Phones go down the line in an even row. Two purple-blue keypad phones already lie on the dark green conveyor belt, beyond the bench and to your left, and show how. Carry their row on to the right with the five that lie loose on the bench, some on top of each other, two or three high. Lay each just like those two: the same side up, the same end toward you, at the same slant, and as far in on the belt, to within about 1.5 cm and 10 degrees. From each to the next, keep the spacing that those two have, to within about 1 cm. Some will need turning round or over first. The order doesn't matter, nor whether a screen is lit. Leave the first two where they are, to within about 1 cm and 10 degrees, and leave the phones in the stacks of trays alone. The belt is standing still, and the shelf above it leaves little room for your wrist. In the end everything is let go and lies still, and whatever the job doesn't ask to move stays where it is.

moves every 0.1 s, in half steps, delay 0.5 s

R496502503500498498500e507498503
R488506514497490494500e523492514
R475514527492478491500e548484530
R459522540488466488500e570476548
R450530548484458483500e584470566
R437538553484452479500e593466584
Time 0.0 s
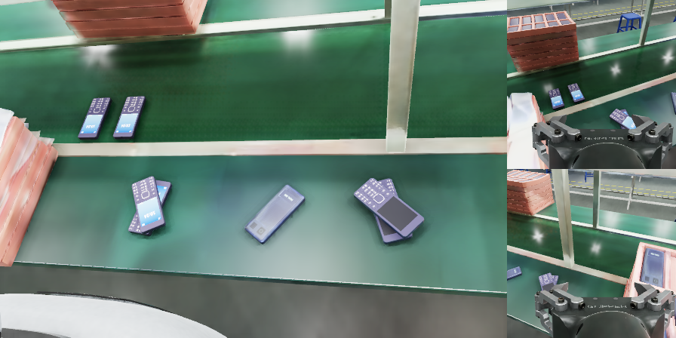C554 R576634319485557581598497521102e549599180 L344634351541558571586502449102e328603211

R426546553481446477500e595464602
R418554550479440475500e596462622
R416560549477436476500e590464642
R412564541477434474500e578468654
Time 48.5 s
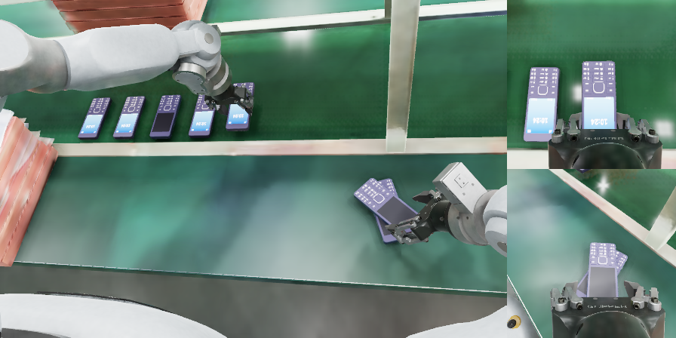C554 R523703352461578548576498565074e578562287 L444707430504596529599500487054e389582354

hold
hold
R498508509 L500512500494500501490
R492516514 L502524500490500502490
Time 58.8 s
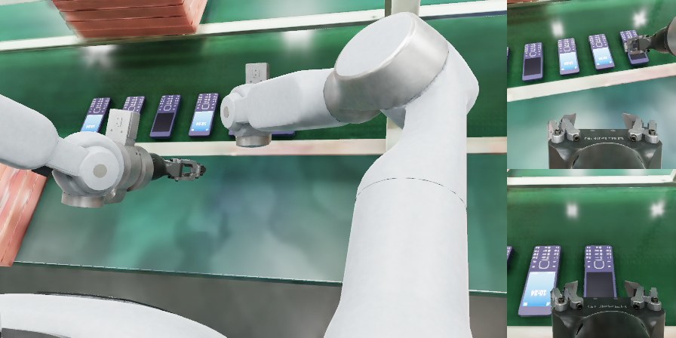C554 R469707427509578561599500486074e521595336 L424686382517584552595500469075e368541339

R502504498
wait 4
R506498497502496500500e506492499
R518494486501490496500e516474499
R543490469500480492500e530446496
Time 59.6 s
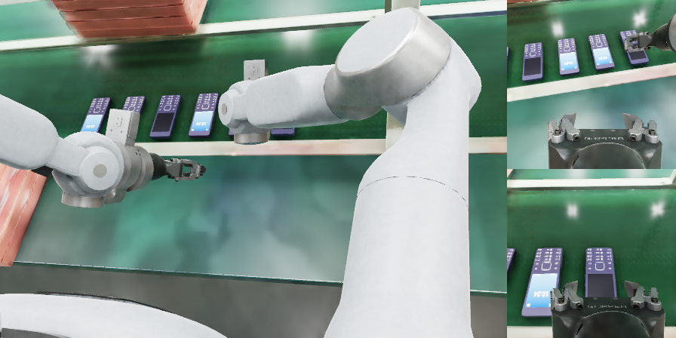C554 R470707426509579561599500486074e522593336 L424686382517584552595500469075e368541339

R567490447500474488500e543420490
R602496414495472485500e552404482
R621502377487472486500e558392471
R642502345482476491500e562386460
R645500318477484496500e560388450
R633494300473492499500e552396443
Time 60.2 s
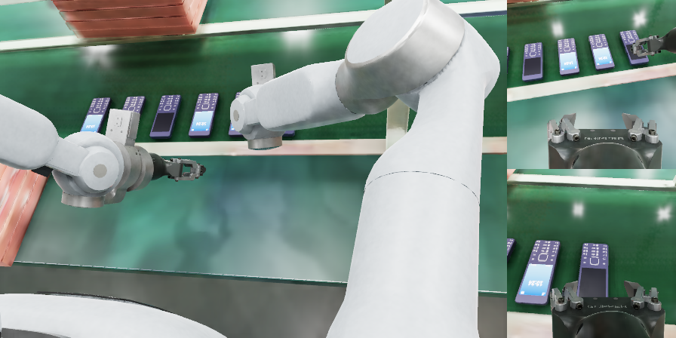C554 R477707421505578562600496498074e527584334 L424686382517584552595500469075e368541339

R603486303474498505500e546408442
R572482322477502508500e539426446
R544482357481504508500e528444454
R520484413489502506500e517466470
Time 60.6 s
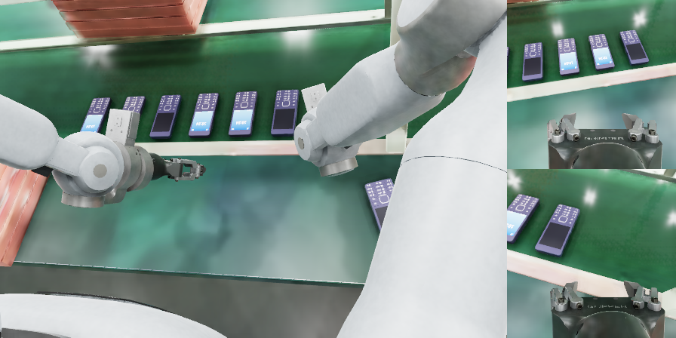C554 R502708392500585553599491515074e538565328 L424686382517584552595500469075e368541339

R506490466e508484486
R503496493
hold
hold
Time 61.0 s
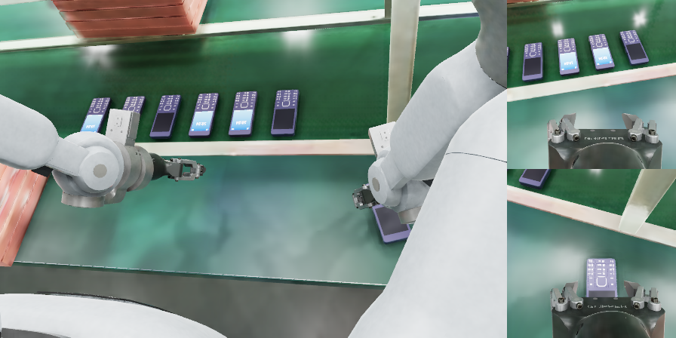C554 R518705357496592539599498515074e546550319 L424686382517584552595500469075e368541339

hold
hold
hold
hold
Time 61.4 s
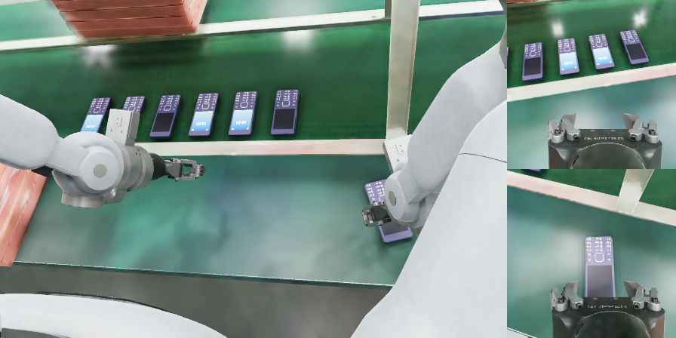C554 R519704353495593537599500515074e547549317 L424686382517584552595500469075e368541339

hold
R497522517
R497542527
R495544527
R496534521500500500493
R495530519500498500493
R496520511500498500469
R497508505500500500472
R496502501500500500480
R496502501500500500488
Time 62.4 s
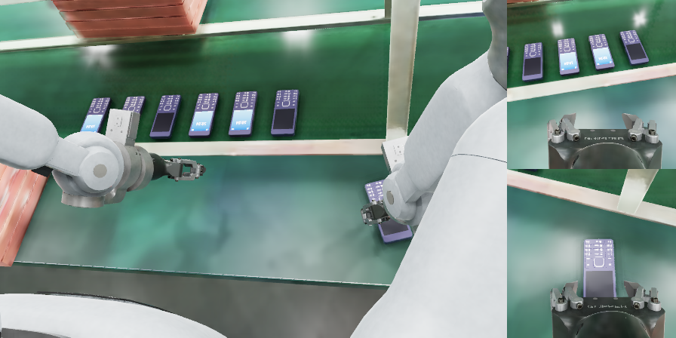C554 R519711357495593537599500515073e546554320 L424686382517584552595500469075e368541339

R498502500500500500488
R498502500500500500488
R498476500
R498450500
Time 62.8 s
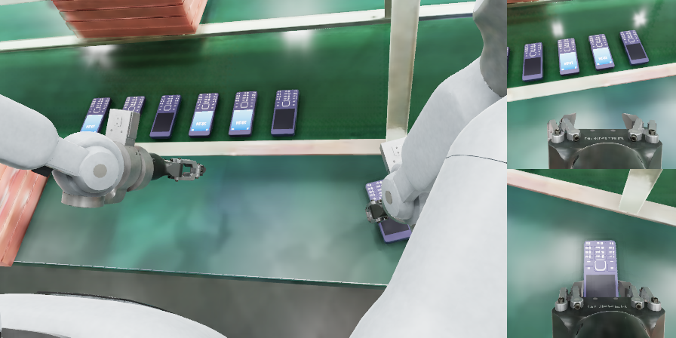C554 R519713358494593537599500515054e546555321 L424686382517584552595500469075e368541339

R499456504
R502482502
R501500496
hold
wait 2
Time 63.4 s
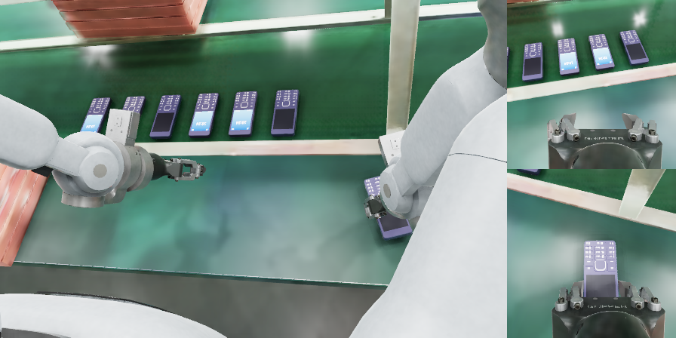C554 R518707359494592538599500516054e546552319 L424686382517584552595500469075e368541339

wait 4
R491496526504496501490e498502502
R462488589513488502490e492514512
R424474659523480506490e486528523
R400460694530478507490e481536528
R406454681528482507490e482536526
R432462625519490505490e487526519
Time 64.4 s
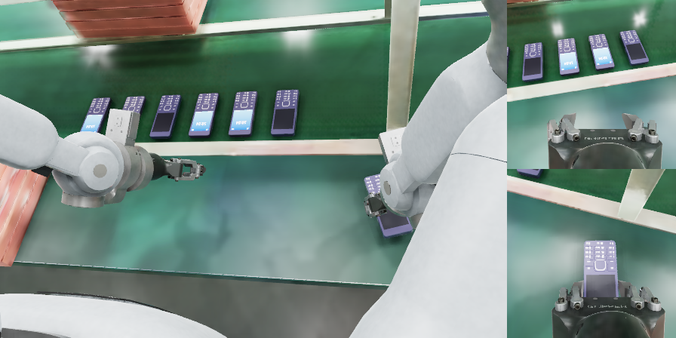C554 R518707359494592538599500516054e546552319 L424686382517584552595500469075e368541339

R470482557509496502490e494512509
R490498514
R498504500
hold
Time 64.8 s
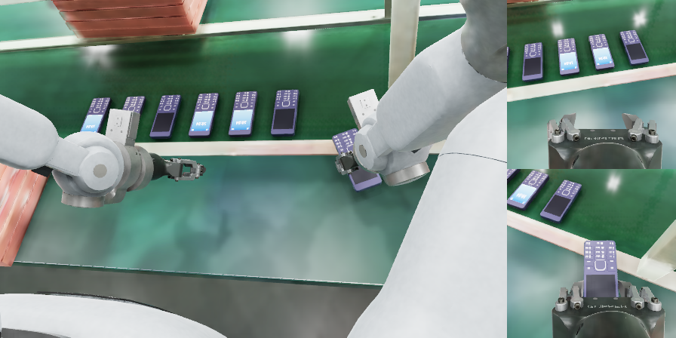C554 R502700392485585551596500529054e544555322 L424686382517584552595500469075e368541339

hold
R498502513500502498490e497508505
R500508545499510496490e490524514
R500512584499520494490e480544524
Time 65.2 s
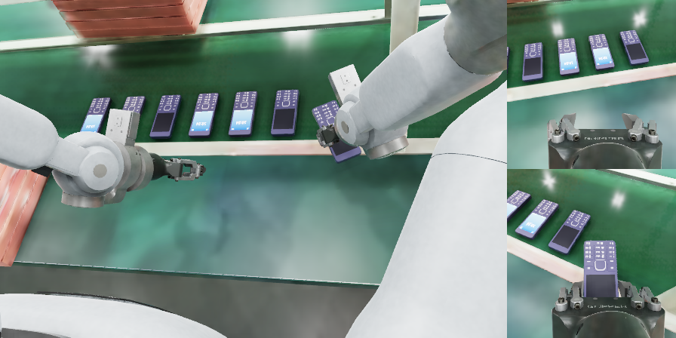C554 R498698399483582554595500531054e542559324 L424686382517584552595500469075e368541339

R494514609497528493490e471564532
R487514612493534495490e466578535
R480516599488538500490e463586531
R480522575485538505490e462588525
R479524551483534507490e465580519
R483522528483528509490e472564511
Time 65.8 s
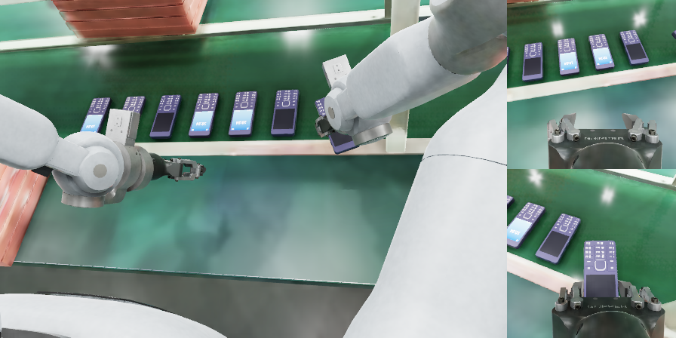C554 R499701411494585552598495518054e539566328 L424686382517584552595500469075e368541339

R489514516489518506490e483540505
R498504509496508503490e492518501
hold
hold
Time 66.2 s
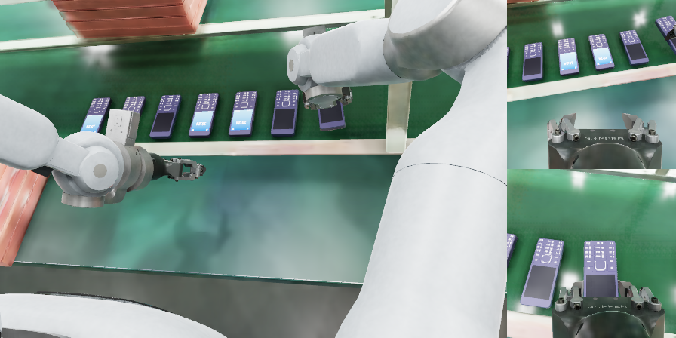C554 R496706425505591542600497494054e533581333 L424686382517584552595500469075e368541339

hold
hold
R504520499
R507538497
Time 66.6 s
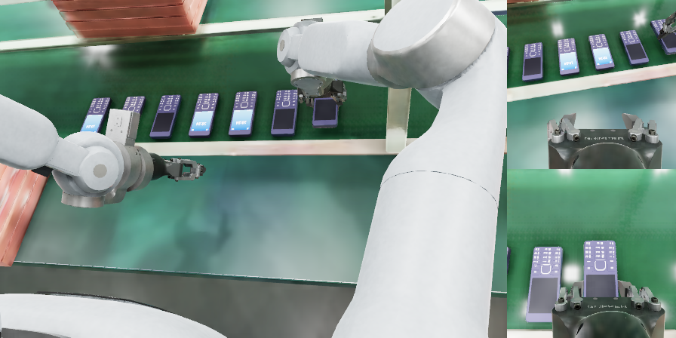C554 R495708427506593537599499486054e530588334 L424686382517584552595500469075e368541339

R509534494
R504520497
R501510504e504518497
R500508502500498500521e506518497
R502506498498500500521
R506470501500500500518
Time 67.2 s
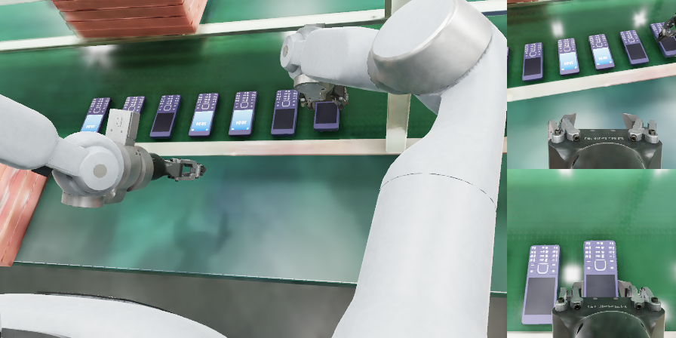C554 R495713426505593537599500486054e529590334 L424686382517584552595500469075e368541339

R504440499500500500506
R501450504
R498480502
R499502494
